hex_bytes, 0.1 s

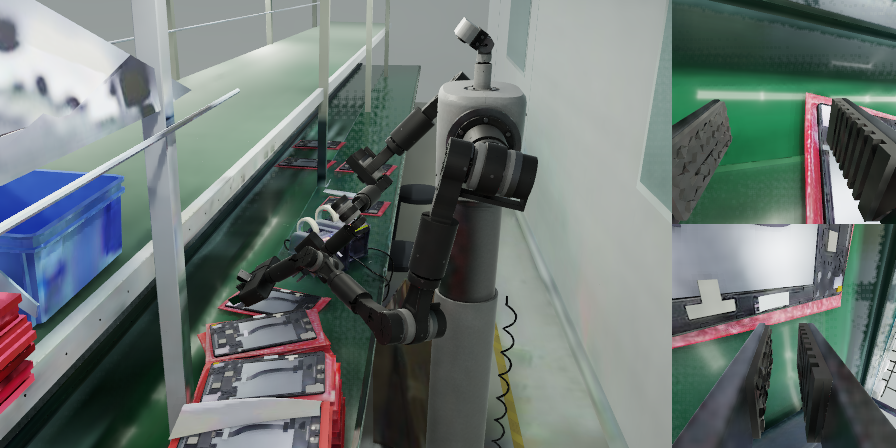R -117 864 1894, -64 71 28, -66 -70 28, 13. L -278 835 1706, -72 57 39, 28 -28 92, 50. Camera 930, 0 34 94, 100 0 0

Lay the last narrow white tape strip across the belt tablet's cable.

80C8067847A37BA822CB8800800800800800800671
